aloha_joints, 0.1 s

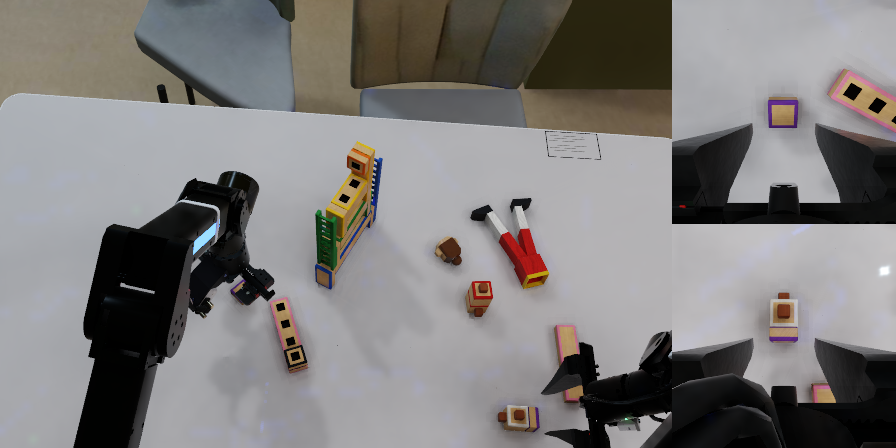R joints -40 125 56 -35 -26 50, 230 -346 65, 6 51 -86, 99 -11 1, 58. L joints -15 153 112 -46 3 -147, 465 126 50, 0 -1 -100, -73 -68 1, 58. Camera 6 -11 1023, 50 -2 -86, -4 -100 1
[-0.256, 2.662, 1.946, -0.801, 0.054, -2.567, 0.69, -0.689, 2.190, 0.979, -0.604, -0.446, 0.880, 0.70]

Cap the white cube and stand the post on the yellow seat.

[-0.259, 2.667, 1.947, -0.793, 0.047, -2.561, 0.71, -0.688, 2.187, 0.979, -0.617, -0.448, 0.884, 0.71]
